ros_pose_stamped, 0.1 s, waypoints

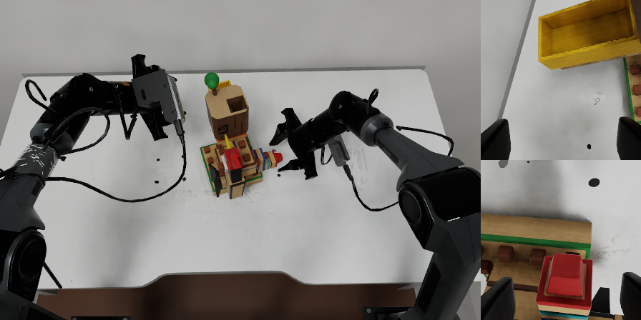R 377 -88 97, 1 53 -85, -95 -26 -17, 60. L 447 137 238, 50 -51 -70, -87 -24 -44, 65. Camera -1 4 850, 44 0 -90, -2 -100 -1
right_pose: {position: {x: 0.3771, y: -0.0876, z: 0.0967}, orientation: {x: -0.779, y: 0.565, z: 0.158, w: 0.223}}
right_gripper: {position: 0.0603}
left_pose: {position: {x: 0.4467, y: 0.1367, z: 0.2380}, orientation: {x: 0.687, y: -0.617, z: 0.384, w: 0.025}}
left_gripper: {position: 0.0647}

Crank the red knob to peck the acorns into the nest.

right_pose: {position: {x: 0.3773, y: -0.0802, z: 0.0884}, orientation: {x: -0.786, y: 0.556, z: 0.152, w: 0.224}}
right_gripper: {position: 0.0607}
left_pose: {position: {x: 0.4469, y: 0.1358, z: 0.2373}, orientation: {x: 0.687, y: -0.616, z: 0.384, w: 0.025}}
left_gripper: {position: 0.0648}
